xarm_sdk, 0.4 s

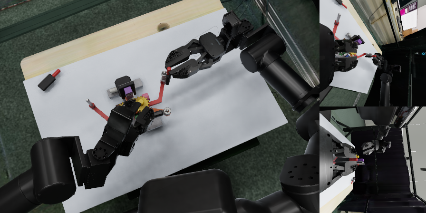R 447 -139 200, -13 99 6, 99 13 -3, 12. L 365 -12 214, 53 -61 -59, -77 -64 -2, 15. Camera 131 40 1046, 25 -12 -96, -39 -92 1
right.set_servo_cartesian([446.8, -138.9, 200.2, -29.0, -86.0, -53.6])
right.set_gripper_position(122)
left.set_servo_cartesian([365.4, -12.3, 213.6, -177.7, -53.6, -51.9])
left.set_gripper_position(150)

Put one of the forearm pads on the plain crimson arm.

right.set_servo_cartesian([447.1, -139.1, 198.4, -28.4, -86.1, -54.3])
right.set_gripper_position(84)
left.set_servo_cartesian([365.4, -12.2, 213.6, -177.6, -53.7, -51.9])
left.set_gripper_position(161)
